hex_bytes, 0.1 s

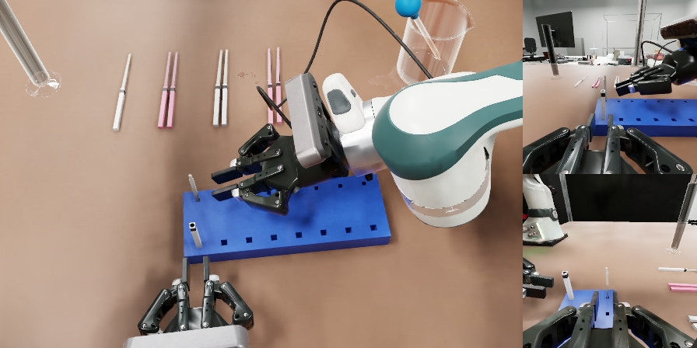R -81 640 378, -92 38 -8, -9 1 100, 23. L -112 647 259, -9 23 97, 100 0 9, 22. Camera 706, -4 85 52, 100 5 0

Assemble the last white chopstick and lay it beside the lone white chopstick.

800800800800800800BFA8048067FC800800800C08
